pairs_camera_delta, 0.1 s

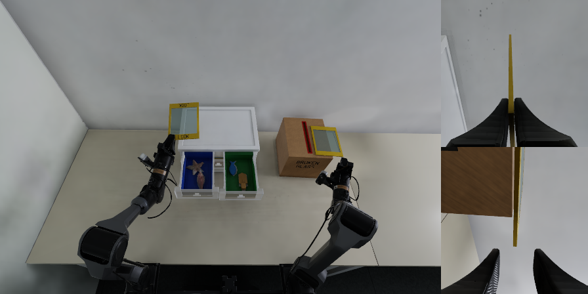R 523 68 1006, 34 -72 60, 2 -63 -78, 28. L -188 -34 894, 21 -89 40, -3 -42 -91, 4. Camera 1055, 2 -57 -82

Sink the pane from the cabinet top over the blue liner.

R: position x=+0 y=+0 z=+0 grip=-1 | L: position x=+18 y=+43 z=-45 rotation rx=+2.1 ry=+2.3 rz=-2.2 grip=-4
